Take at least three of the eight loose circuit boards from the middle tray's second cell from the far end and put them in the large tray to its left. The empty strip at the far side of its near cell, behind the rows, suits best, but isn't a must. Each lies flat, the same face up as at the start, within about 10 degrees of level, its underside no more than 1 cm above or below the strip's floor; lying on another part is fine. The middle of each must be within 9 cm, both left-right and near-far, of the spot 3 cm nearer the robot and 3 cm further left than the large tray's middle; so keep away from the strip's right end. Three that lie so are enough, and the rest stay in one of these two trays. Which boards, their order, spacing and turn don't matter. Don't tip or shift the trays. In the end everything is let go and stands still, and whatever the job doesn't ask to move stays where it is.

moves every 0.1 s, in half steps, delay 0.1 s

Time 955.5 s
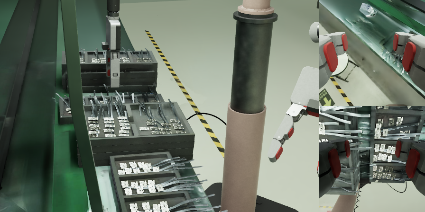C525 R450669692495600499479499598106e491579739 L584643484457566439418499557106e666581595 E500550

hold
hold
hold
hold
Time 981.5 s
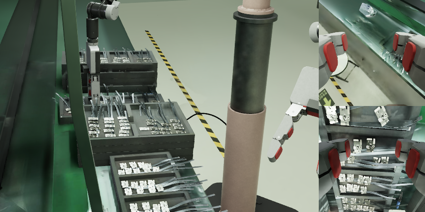C525 R424704716495600500475499597105e465563748 L584643484457566439418499557106e666581595 E500550

hold
hold
hold
hold
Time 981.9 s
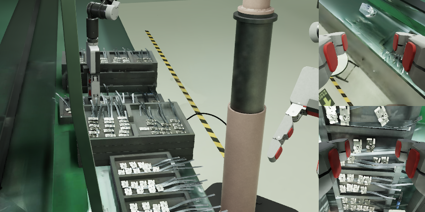C525 R424704716495600500475499597105e465563748 L584643484457566439418499557106e666581595 E500550

hold
hold
hold
hold
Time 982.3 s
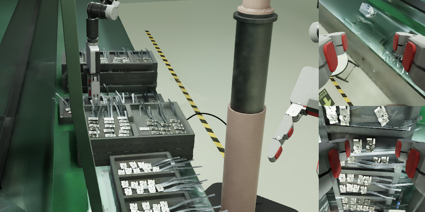C525 R424704716495600500475499597105e465563748 L584643484457566439418499557106e666581595 E500550

hold
hold
hold
hold
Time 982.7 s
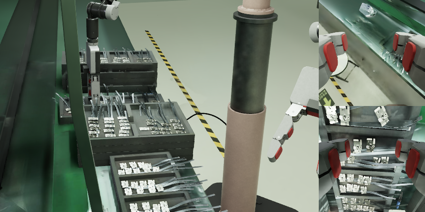C525 R424704716495600500475499597105e465563748 L584643484457566439418499557106e666581595 E500550

hold
hold
hold
hold
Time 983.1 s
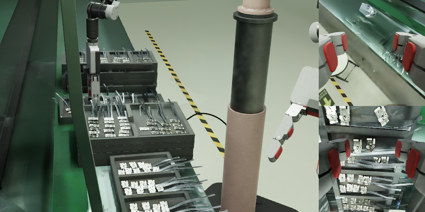C525 R424704716495600500475499597105e465563748 L584643484457566439418499557106e666581595 E500550

hold
hold
hold
hold
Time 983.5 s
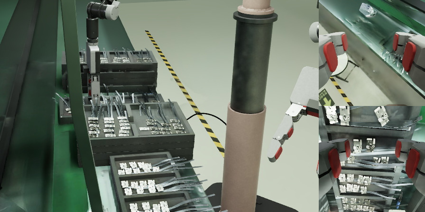C525 R424704716495600500475499597105e465563748 L584643484457566439418499557106e666581595 E500550

hold
hold
hold
hold
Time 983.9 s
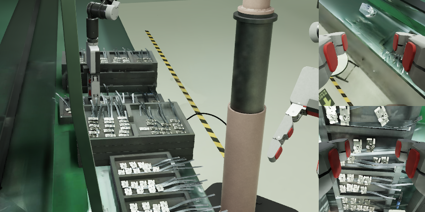C525 R424704716495600500475499597105e465563748 L584643484457566439418499557106e666581595 E500550

hold
R502500499501504502460
R501502502500506503460
R503506500498504501467
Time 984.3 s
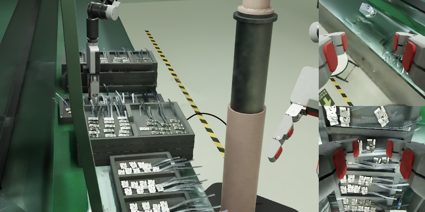C525 R424704716494600500476499597066e465564748 L584643484457566439418499557106e666581595 E500550

R502506503500502500465
R500506500
R500508500501500502508
R500510500
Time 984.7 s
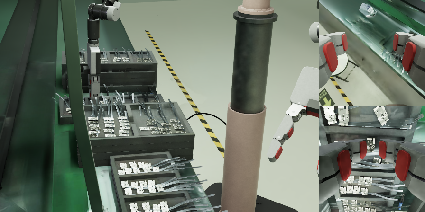C525 R424705716494600500477499597031e466564748 L584643484457566439418499557106e666581595 E500550

R500512500
R500514500
R500516500
R500516500
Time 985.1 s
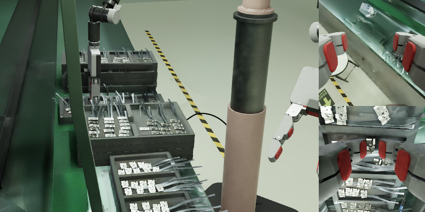C525 R424708717494600500477499597031e467566746 L584643484457566439418499557106e666581595 E500550

R500516500
R500512500
R502508499
R502504499
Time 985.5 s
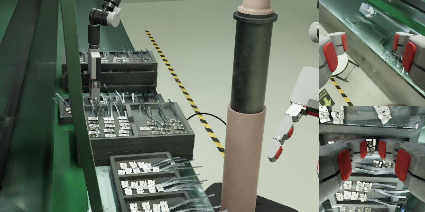C525 R424710717494600500477499597032e467567743 L584643484457566439418499557106e666581595 E500550

R500504500
R500504500500502500495
hold
R500502500
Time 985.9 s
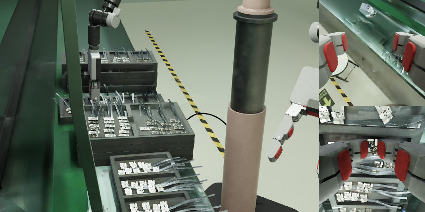C525 R424711716494600500477499597025e467567742 L584643484457566439418499557106e666581595 E500550

hold
R500502500
R500502500
R500502500500500500495
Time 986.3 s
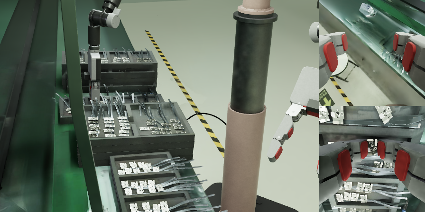C525 R424711716494600500477499597026e467567742 L584643484457566439418499557106e666581595 E500550

R500502500500500500495
R501502502500500500496
R500502500500500500495
R500502500500500500505
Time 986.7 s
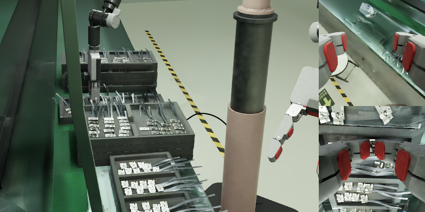C525 R424712716494600499478499597014e467567742 L584643484457566439418499557106e666581595 E500550

hold
hold
hold
hold
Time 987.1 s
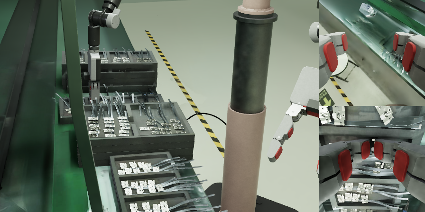C525 R424712716494600499478499598016e467567742 L584643484457566439418499557106e666581595 E500550

hold
hold
hold
hold
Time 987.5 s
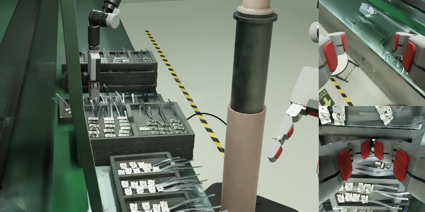C525 R424712716494600499478499598016e467567742 L584643484457566439418499557106e666581595 E500550

hold
hold
hold
hold
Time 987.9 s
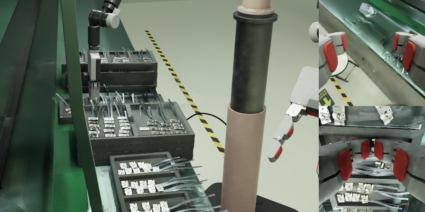C525 R424712716494600499478499598016e467567742 L584643484457566439418499557106e666581595 E500550

hold
hold
hold
hold
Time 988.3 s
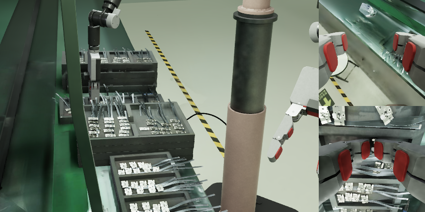C525 R424712716494600499478499598016e467567742 L584643484457566439418499557106e666581595 E500550

hold
hold
hold
hold
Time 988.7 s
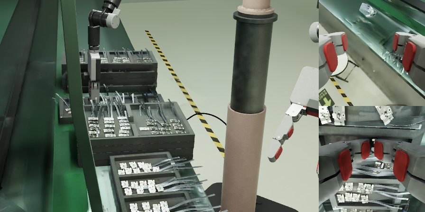C525 R424712716494600499478499598016e467567742 L584643484457566439418499557106e666581595 E500550

hold
hold
hold
hold
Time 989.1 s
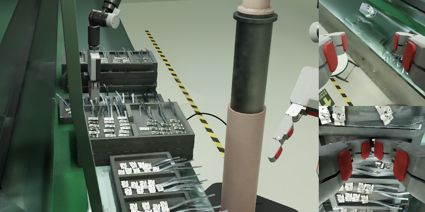C525 R424712716494600499478499598016e467567742 L584643484457566439418499557106e666581595 E500550

hold
hold
hold
hold
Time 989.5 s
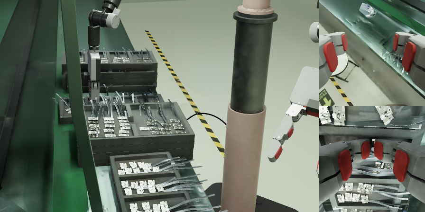C525 R424712716494600499478499598016e467567742 L584643484457566439418499557106e666581595 E500550

hold
hold
hold
hold
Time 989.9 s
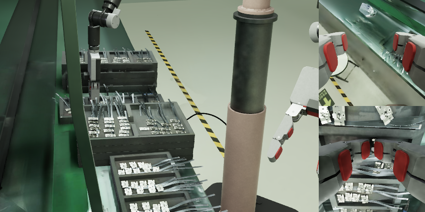C525 R424712716494600499478499598016e467567742 L584643484457566439418499557106e666581595 E500550

hold
hold
hold
hold
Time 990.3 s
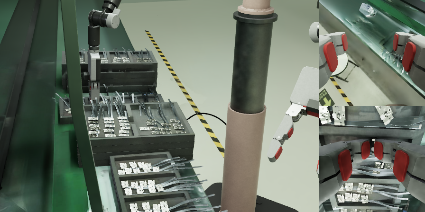C525 R424712716494600499478499598016e467567742 L584643484457566439418499557106e666581595 E500550

hold
hold
hold
hold
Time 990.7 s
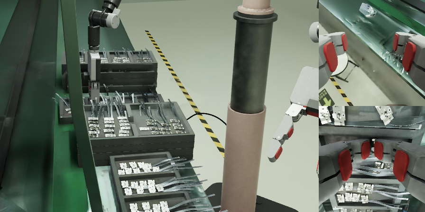C525 R424712716494600499478499598016e467567742 L584643484457566439418499557106e666581595 E500550

hold
R500500500
hold
R500498500
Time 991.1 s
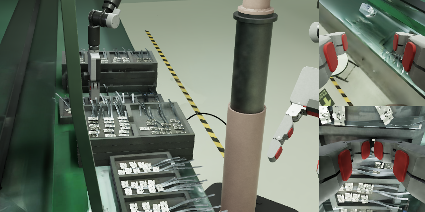C525 R424712716494600499478499598016e467567742 L584643484457566439418499557106e666581595 E500550

R500496500
R501496502
R501496502
R500488503
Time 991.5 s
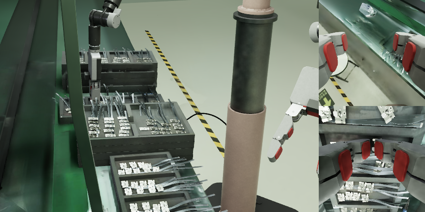C525 R425711716494600499478499597016e467567743 L584643484457566439418499557106e666581595 E500550

R498482501
R498478501
R498474501
R498478501
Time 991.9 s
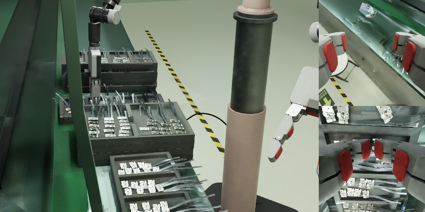C525 R425707716494600499478499598016e467566746 L584643484457566439418499557106e666581595 E500550

R498490501
hold
hold
hold
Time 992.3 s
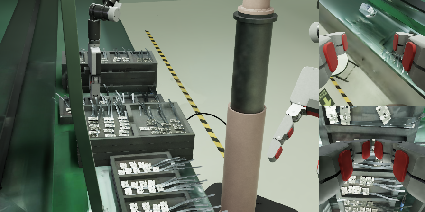C525 R425705716494600499478499597016e467565748 L584643484457566439418499557106e666581595 E500550

hold
hold
hold
hold
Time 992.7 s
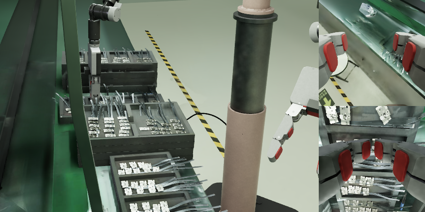C525 R425705716494600499478499597016e467565748 L584643484457566439418499557106e666581595 E500550

hold
hold
hold
hold
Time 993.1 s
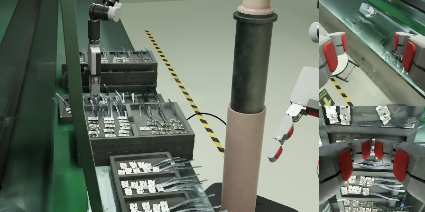C525 R425705716494600499478499597016e467565748 L584643484457566439418499557106e666581595 E500550

hold
hold
hold
hold
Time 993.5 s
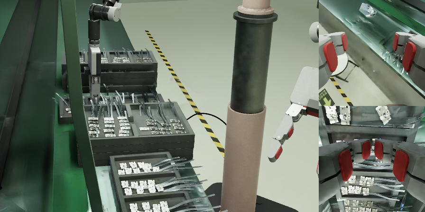C525 R425705716494600499478499597016e467565748 L584643484457566439418499557106e666581595 E500550

hold
hold
hold
hold
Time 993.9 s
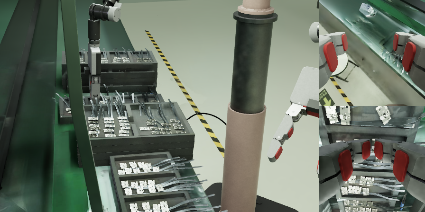C525 R425705716494600499478499597016e467565748 L584643484457566439418499557106e666581595 E500550

hold
hold
hold
hold
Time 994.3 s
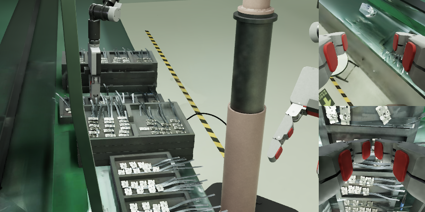C525 R425705716494600499478499597016e467565748 L584643484457566439418499557106e666581595 E500550

hold
hold
hold
hold
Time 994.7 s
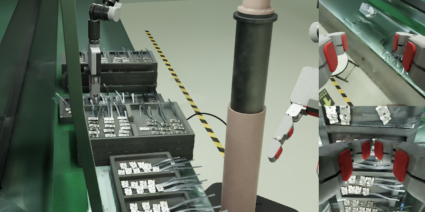C525 R425705716494600499478499597016e467565748 L584643484457566439418499557106e666581595 E500550

hold
hold
hold
hold
